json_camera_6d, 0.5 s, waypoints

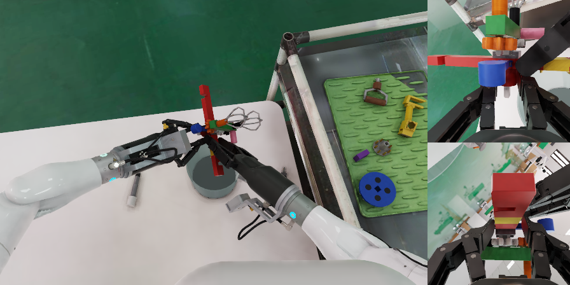R 2 -4 858, -67 -53 52, -60 -2 -80, 36. L -22 -27 877, 72 -29 63, 33 94 6, 24. Camera 1037, 0 -40 -92
{"right": {"position": [0.002, -0.004, 0.858], "rotation": [-0.434, 0.846, 0.310, -0.604, -0.018, -0.797], "gripper": 0.036}, "left": {"position": [-0.022, -0.027, 0.877], "rotation": [0.608, -0.164, -0.777, 0.326, 0.944, 0.056], "gripper": 0.024}}

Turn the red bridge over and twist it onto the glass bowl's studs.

{"right": {"position": [0.036, 0.024, 0.832], "rotation": [-0.417, 0.850, 0.321, -0.614, -0.003, -0.789], "gripper": 0.037}, "left": {"position": [-0.021, -0.026, 0.877], "rotation": [0.607, -0.163, -0.778, 0.324, 0.944, 0.055], "gripper": 0.000}}
